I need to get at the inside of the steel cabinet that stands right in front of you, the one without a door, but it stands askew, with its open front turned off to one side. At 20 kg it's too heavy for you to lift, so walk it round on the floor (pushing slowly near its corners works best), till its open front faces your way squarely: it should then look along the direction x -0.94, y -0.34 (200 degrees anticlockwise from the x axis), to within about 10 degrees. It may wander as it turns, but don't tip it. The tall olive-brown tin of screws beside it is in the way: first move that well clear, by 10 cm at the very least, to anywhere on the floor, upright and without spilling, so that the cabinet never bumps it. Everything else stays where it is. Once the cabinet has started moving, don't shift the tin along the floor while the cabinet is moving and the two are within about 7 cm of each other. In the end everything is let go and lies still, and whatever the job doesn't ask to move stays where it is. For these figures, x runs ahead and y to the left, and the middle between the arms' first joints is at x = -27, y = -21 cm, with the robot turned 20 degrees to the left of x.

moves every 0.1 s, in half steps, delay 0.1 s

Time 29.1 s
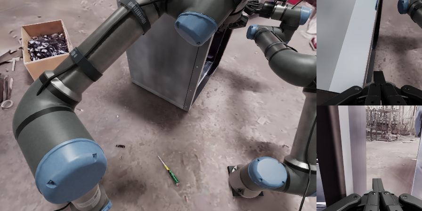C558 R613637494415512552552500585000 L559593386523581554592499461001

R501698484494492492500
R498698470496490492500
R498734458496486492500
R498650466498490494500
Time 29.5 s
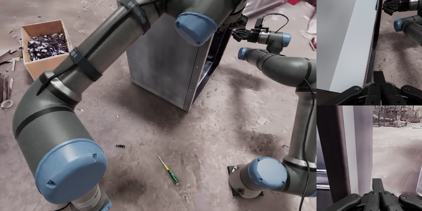C558 R613677491413519545546500589000 L559593386523581554592499461001

R499568484
R500518496
hold
hold
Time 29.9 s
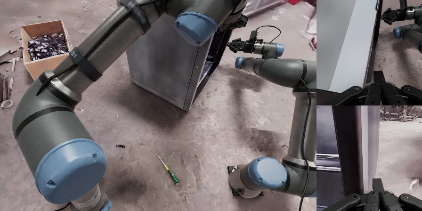C558 R613691488412521543543500590000 L559593386523581554592499461001

hold
L500500502498496500499
L502500504496484500499
L504498506496470502499
L508500504498458502499
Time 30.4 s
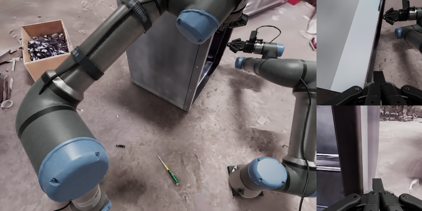C558 R613691488412521543544500590000 L559593387520582554594499467001

L508498504500456502499
L508498502502460502499
L506498502502474502499
L504502500502488500499
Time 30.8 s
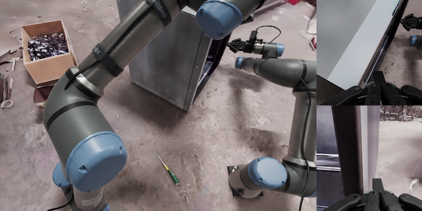C558 R613691488412521543544500590000 L560592387505582557600500491001

hold
hold
hold
hold
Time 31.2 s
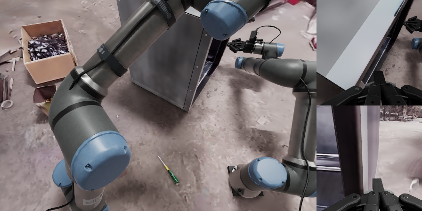C558 R613691488412521543544500590000 L560592388503581558600500495001

R498500498 L498500500
R498500496 L496500500
R498500494 L494500502
R496496494 L494500504
R496494496 L496500504
R494494496 L496500504
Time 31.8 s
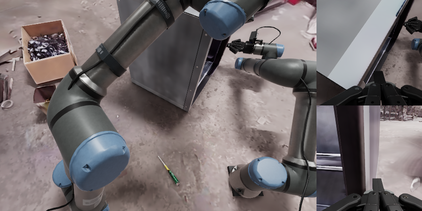C558 R613692487412521543544500590000 L560592388503581558600500495001

R494494494 L496500504
R494494494 L494500504
R500500500 L500500500
R500500500500500500500 L500500500
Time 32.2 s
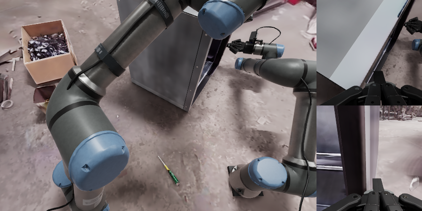C558 R613692487413522543544500590000 L559592388503581558600500495001

R500500502
hold
R498494502
R498496500
